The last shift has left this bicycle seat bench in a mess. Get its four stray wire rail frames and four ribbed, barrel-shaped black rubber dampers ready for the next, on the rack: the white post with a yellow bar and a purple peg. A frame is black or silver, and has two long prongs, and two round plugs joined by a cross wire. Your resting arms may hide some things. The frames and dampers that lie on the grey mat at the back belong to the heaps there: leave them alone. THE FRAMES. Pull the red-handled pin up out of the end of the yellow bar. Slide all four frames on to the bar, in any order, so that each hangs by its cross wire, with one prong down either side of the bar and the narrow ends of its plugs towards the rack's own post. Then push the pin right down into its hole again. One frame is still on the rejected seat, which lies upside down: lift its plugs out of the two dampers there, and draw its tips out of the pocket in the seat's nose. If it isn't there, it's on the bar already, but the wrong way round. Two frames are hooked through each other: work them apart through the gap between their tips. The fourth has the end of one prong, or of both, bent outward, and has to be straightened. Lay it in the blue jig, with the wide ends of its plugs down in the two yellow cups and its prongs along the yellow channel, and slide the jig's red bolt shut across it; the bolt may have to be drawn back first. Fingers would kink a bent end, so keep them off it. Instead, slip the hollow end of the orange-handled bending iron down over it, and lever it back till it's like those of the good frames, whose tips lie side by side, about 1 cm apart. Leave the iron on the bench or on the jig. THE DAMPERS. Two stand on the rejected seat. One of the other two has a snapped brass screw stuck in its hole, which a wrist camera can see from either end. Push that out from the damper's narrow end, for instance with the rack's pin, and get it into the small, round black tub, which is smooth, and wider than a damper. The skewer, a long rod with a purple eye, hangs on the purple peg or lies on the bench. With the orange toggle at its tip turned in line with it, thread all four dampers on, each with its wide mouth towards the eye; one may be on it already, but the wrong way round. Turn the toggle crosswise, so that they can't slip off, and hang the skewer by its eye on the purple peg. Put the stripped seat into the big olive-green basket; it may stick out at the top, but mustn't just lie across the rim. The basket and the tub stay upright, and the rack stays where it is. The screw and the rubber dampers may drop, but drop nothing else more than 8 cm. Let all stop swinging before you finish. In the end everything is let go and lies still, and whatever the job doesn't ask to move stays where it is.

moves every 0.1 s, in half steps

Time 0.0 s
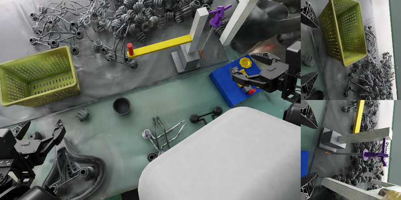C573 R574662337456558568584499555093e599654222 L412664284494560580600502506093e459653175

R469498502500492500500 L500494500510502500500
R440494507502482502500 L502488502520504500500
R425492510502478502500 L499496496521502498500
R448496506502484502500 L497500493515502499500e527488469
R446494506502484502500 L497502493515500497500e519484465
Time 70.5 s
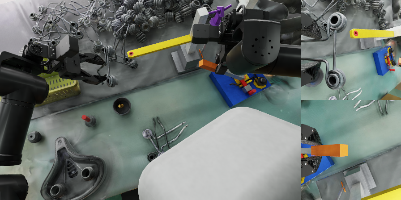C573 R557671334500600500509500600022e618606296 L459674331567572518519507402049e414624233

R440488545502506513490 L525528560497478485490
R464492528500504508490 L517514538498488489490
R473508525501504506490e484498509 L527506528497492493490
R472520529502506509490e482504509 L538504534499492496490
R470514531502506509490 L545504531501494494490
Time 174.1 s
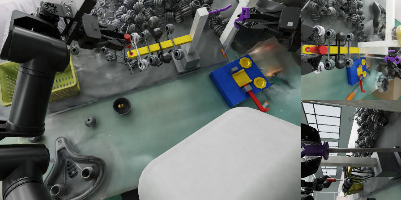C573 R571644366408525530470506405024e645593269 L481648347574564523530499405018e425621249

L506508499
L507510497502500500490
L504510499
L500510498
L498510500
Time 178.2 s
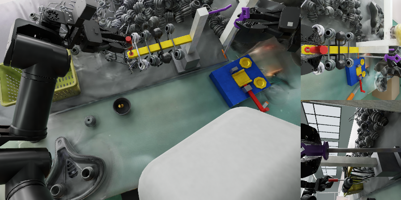C573 R571644366408525530470506405024e645593269 L482651346576561524529502404018e425624247

L500518500
L500514500
L500514500
L502516500
L502518500
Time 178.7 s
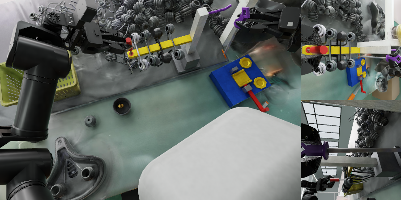C573 R571644366408525530470506405024e645593269 L481653347576561524529501404018e426625247

L502514498
L502514498
L502516500
L500518500
L500514498
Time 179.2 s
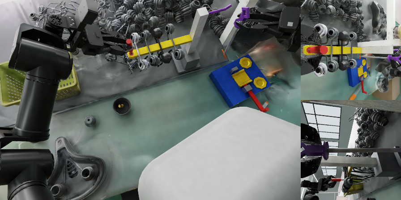C573 R571644366408525530470506405024e645593269 L481655347576561524529501404018e426625247

L502516498
L502518500
L502518500
L502514500
L500514500
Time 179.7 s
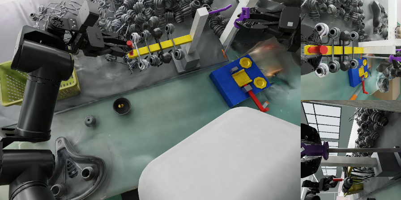C573 R571644366408525530470506405024e645593269 L482658347576561524529501404018e427626247

L500516500
L502518500
L502514500
L500514500
L500516500
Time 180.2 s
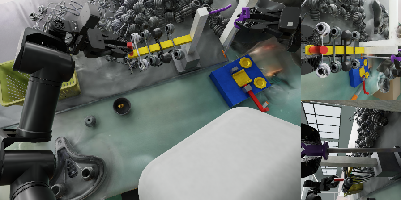C573 R571644366408525530470506405024e645593269 L482660347576561524529501404018e427627246

L502518500
L502514500
L500510500
L500506500
L500506500
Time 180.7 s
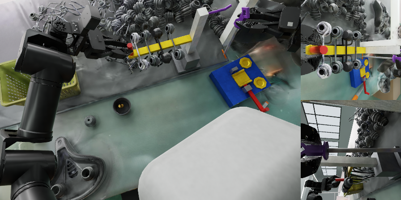C573 R571644366408525530470506405024e645593269 L482661347576561524529501404018e427627246

L502506500
L502506500
L500506500
L500506500
L500506500
L500506500
L500506500
L500504500
L500504500
L500504500
hold
L500504500500500500522
L500504500500500500522
L502502498500500500519
L502498498500500500509
hold
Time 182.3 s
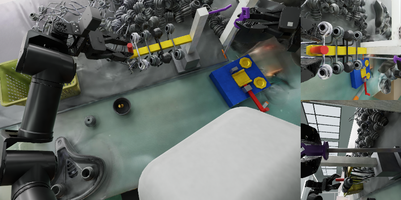C573 R571644366408525530470506405024e645593269 L482662347575561524530501404038e427627246

hold
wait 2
R491496484491504502490 L480478488
R479494469481510504490 L460460476502498498500
R474498458476510506490 L448452475
R474500456478508506490 L472464456506492499500
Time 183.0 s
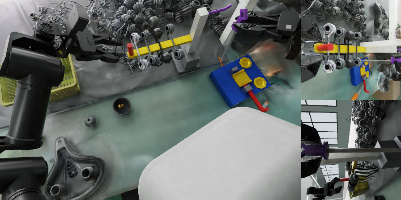C573 R567642361409526534464494407024e647585266 L475656342575561527532503405039e422627240

R474500458478510506490 L497470440510486500500
R474500458476510506490 L510476429512488500500
R472502456476510508490 L504484427514486501506
R471502460476510508490 L500492427516482501506
R471504460478508506490 L502498427514482501505
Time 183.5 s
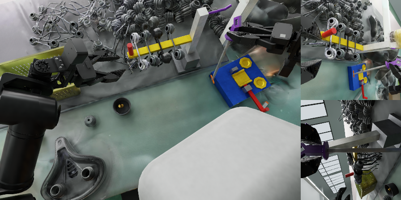C573 R560641352411527538455473415024e649575262 L475652326569557545546514412043e416634216

R469504461478510506490 L500502427515482499500e512534388
R465510459474512507490 L496506426516480499500e522532378
R467510461478508506490 L496508436514482501500
R467510463478508506490 L497508434514482501500
R463514462476512508490 L493508431516478501500
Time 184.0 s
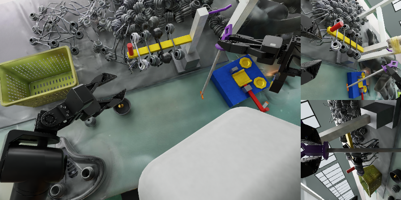C573 R552642344414530542449454427024e649571261 L475653309559549564560527425045e421639187

R465512462478510508490 L496512436512482500500
R462516464478510508490 L496512436513482498500
R460518466476512508490 L491514431516478499500
R460516466478508508490 L494516436511482498500
R460516466478508508490 L494520436510482500500
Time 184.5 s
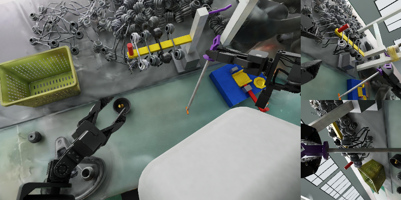C573 R543646336417533545445438444024e649572261 L473655294546538580571537441045e435633157

R456520467474512509490 L491516433516478501500
R459516468478508508490 L496522438509482498500
R457518469480508508490 L492526439509480498500
R453524470476512510490 L488520435514478501500
R457518471478508508490 L493528442508482500500
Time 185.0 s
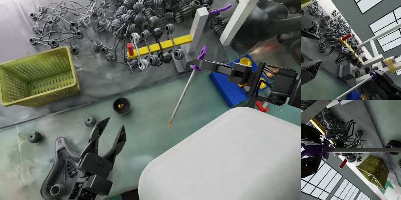C573 R533651330419537546445424464024e648580263 L471658279530526592580545461045e452618136

R458518473478508508490 L493528442509482498500e562454463
R452522472474512509490 L492522435515478499500e563454468
R458516475480510508490 L492526446509480498500
R458522475480510510490 L494528446511480498500
R452534474471514511490 L490524439518476500500
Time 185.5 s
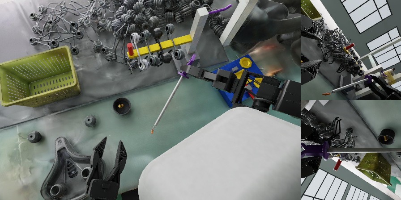C573 R523657325422541547448416487024e647592266 L469661265512512599585550484045e465610131

R460524474480508508490 L493530454509484498500e505488495
R462524476480508508490 L491530462510482500500e496504501
R454538477471514511490 L490526457518478501500
R448542474469514512490 L483544482517476497500
R459538480474510509490 L477544514515478499500
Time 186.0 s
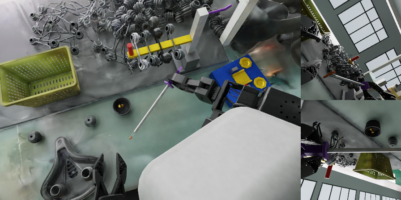C573 R512665319424545546455412512024e641609268 L465669257493498600586550507045e469614132

R468532486480508506490e478562488 L480532527514482501500e488564532
R482518490489506504490e486542487 L491518517508490500500e468536520
R485514493491506504490 L505508507501500516500
R485514495491506504490 L504502503496500530500
R482516490489504504490 L493498503496496530500
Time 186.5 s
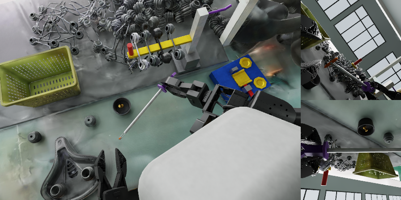C573 R508670317425547545459412524024e637618266 L464673260487493599578561514045e468621135

R487516493491504502490 L492496500497496524500e482492497
R489512496493504503490 L494498499499498518500e470492496
R489510494493502503490 L506498501499502514500
R491510494493502503490 L502500500497500514500
R491510494494502501490 L500498500497498514500
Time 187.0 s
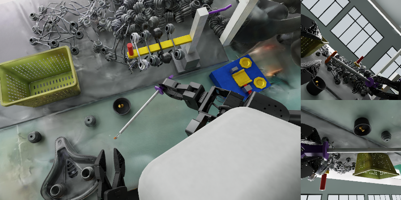C573 R505673317425549545462413531024e635622266 L464672260487493599566573514045e467619135

R491510494494502501490 L496498499499498516500e486496497
R493506496 L496498499500498512500e478498500
R496504499 L504500501493498546500
R496502497 L504498501488494583500
L494496501488490591500
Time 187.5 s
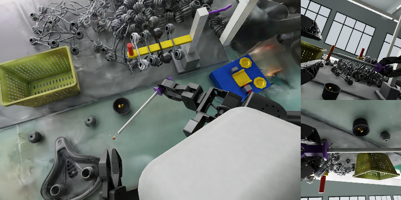C573 R505674316425550544462413533024e634623266 L464673260488493599525596510045e470617134

L492496500490490594500e520500500
L494498501494494552500e494502501
L506496501498500508500
L502500502
hold
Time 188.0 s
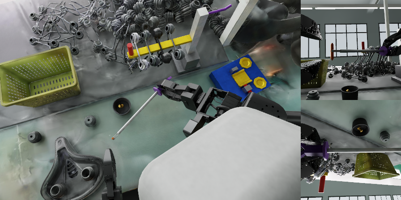C573 R504674316425549544462413533024e634623266 L463672260486493599493600506045e472618134

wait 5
L499510514500500498500
L499518526499498496500
L498516530e476532518
L501510529e468530516
L511506527
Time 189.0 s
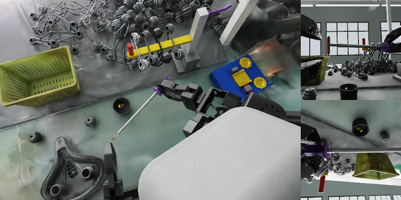C573 R504674316425549544462413533024e634623266 L463676266485494599495600505045e470623137

L514502523
L515500519
L515498519e482516511
L517498520e477518514
L522500521
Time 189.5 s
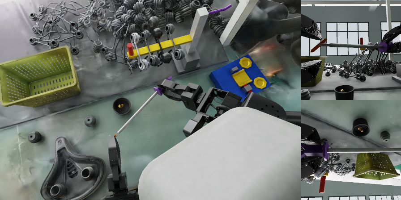C573 R504674316425549544462413533024e634623266 L466676271485494599495600505045e468627140

L516502511
L502494498500500498479
L494486489500500498479e475488493
L493482484500500500483e469482490
L497482483500502500493
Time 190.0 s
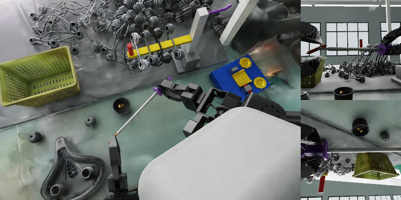C573 R504674316425549544462413533024e634623266 L467673270485494599495600505025e465626139

L500488490500500498474
L499496496500500500475
L498498500500500500484
L498498500500500500493
L498498500500500500493
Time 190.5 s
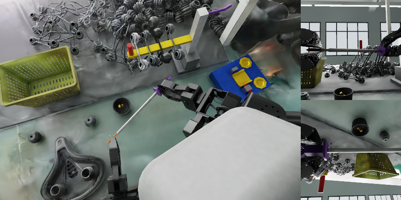C573 R504674316425549544462413533024e634623266 L467672269485494599496600505007e464625138

L498498500500500500493
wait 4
L498498500500500500523
L498498500500500500523
L498500500500500500519
L500504498500500500508
hold
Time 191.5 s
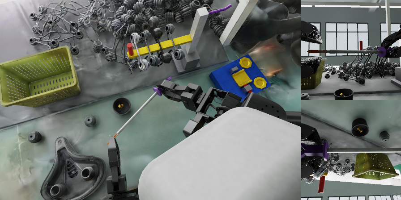C573 R504674316425550544462413533024e634623266 L466672269485494599495600506028e464624138

L502504498
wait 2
L506504471
L510506441
L511514435
L507510465502502460500
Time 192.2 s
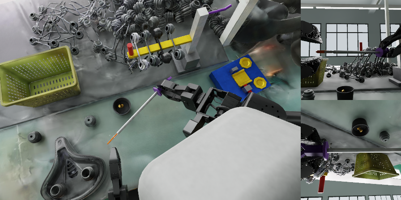C573 R504674316425549544462413533024e634623266 L468673260485494599502600506028e462619135

L502506490509504420500
R500488502485498505490 L502494502515508413540
R499474504468494508490 L502496502515508413540
R499486516468494508490 L500498502515506413532
R499512518470494508490 L502502502515506413515
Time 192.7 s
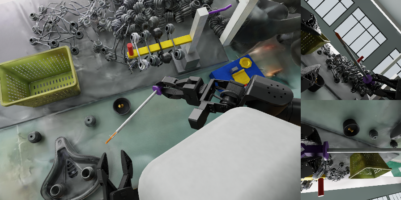C573 R503673315420553529465421550024e635620269 L468672259484494599576564516066e449620138

R501534515466494508490 L504502501515508413505
R499538516466492508490 L504504499515508411500
R499542516466494508490 L506506499513508411500
R499544516464494509490 L508508500513508411500
R495546513464494509490 L491510517496498448500
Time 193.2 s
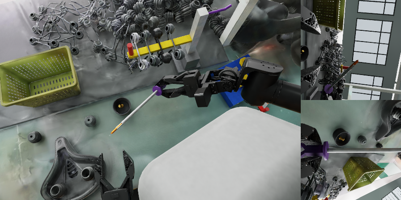C573 R503683317415552505466438571024e629624272 L466673260483497598598489517069e441627146

R497552514464494507490 L473516531474492485500
R496554507464492507490 L460512539473488493500
R498556510466494508490 L453520540473486495500
R496536507479498504490 L471512525484492497500
R497542506481498504490 L475516524488494498500
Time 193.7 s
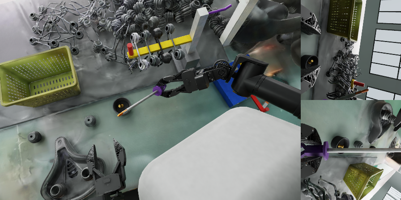C573 R503695319412546486465457583024e617633276 L457679268474520594595487529069e435624147

R494552501476494508490e427544506 L464542530480492496500
R498566502475496503490 L462532535482492497500
R495532505487500504490 L462534535484492499500e506520511
R496506507 L462542535482490499500e511526514
R496496499 L461544533482488497500
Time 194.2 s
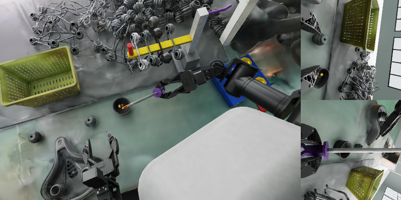C573 R503704320411542479464467587024e606639277 L448692275467538586592491539069e435628151

R496496497 L465542534484490497500
R496496497 L465548532484492497500
R496496497 L468546528486492497500
R496496497 L478528520492494500500
R496496497 L485524515492494500500
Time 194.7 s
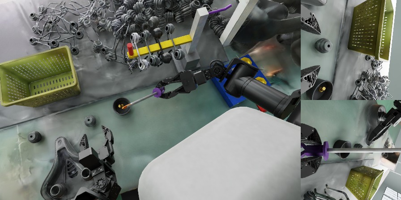C573 R503704320411541479464467587024e606639277 L441703281462550578589495546069e436635157

R496498497 L485530513490494498500
R496498497 L485526513494496499500
L486520511496498499500e515516509
L490518508494498499500e515514507
L492512509496496499500
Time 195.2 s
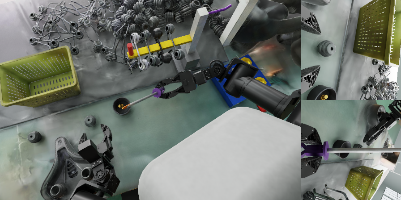C573 R502704320411541479464467587024e606639277 L438709283461555574587496549069e438638160

L493510507
L495512505496498499500
L497512506
L495506507498498500500
L495510505
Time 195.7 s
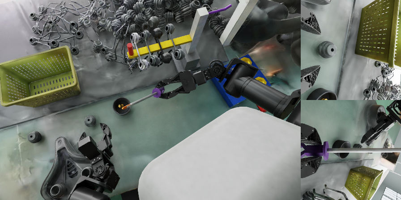C573 R502704319411541479464467587024e606639277 L437711284460557572586497550069e439640162

L495506503
L498504502
hold
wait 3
L492512519500496500500
L484522529500494502500
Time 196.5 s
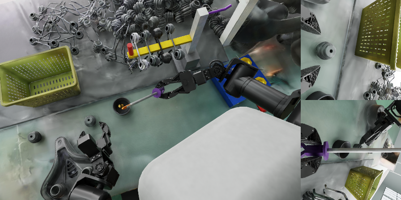C573 R502704319411541479464467587024e606639277 L435713286458557571585498552069e440642164

L486522530501496504500
L491520525
L494516519500498502500
L495512515
L496510511
